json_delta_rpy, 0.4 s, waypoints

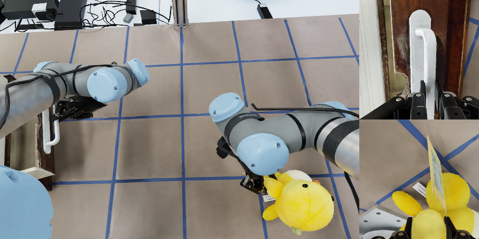R 276 -249 96, -43 -47 -77, 73 -68 0, 43. L 488 378 159, -23 90 -37, 10 -36 -93, 15. Camera 175 -24 784, 42 3 -91, -2 -100 -5

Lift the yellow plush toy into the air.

{"right": {"position": {"x": 0.7, "y": 1.5, "z": 19.7}, "rotation": {"roll": 0.0, "pitch": 0.1, "yaw": -0.9}, "grip": 0.04}, "left": {"position": {"x": 3.7, "y": -14.7, "z": 0.0}, "grip": 0.00}}
